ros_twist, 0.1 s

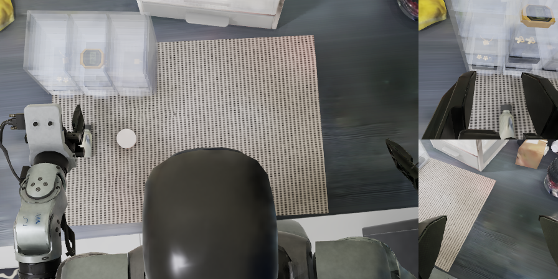R 174 -273 242, 74 35 -58, 40 -91 -4, 82. L 261 227 98, 84 -5 -55, -5 -100 1, 42. Camera 30 13 1043, 18 -1 -98, -6 -100 0

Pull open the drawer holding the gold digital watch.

right_twist: {linear: {x: 0.000, y: 0.000, z: 0.000}, angular: {x: 0.00, y: 0.00, z: 0.00}}
right_gripper: {position: 0.082}
left_twist: {linear: {x: -0.005, y: -0.035, z: 0.016}, angular: {x: 0.04, y: -0.11, z: -0.04}}
left_gripper: {position: 0.042}
